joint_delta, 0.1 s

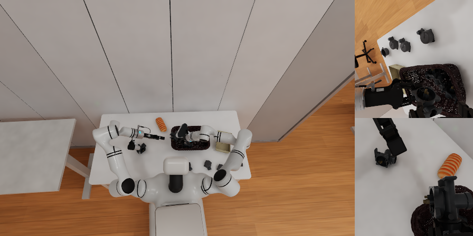R joints 58 72 -141 -104 65 51 16, 383 -56 190, 33 39 -86, 85 -51 10, 35. L joints -95 -64 51 -76 121 66 77, 365 87 254, 8 -78 -62, 35 61 -71, 62. Camera -190 -2 1444, 51 -3 -86, -5 -100 0

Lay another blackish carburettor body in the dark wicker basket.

R535493488555557535448465 L472518518461503454523501
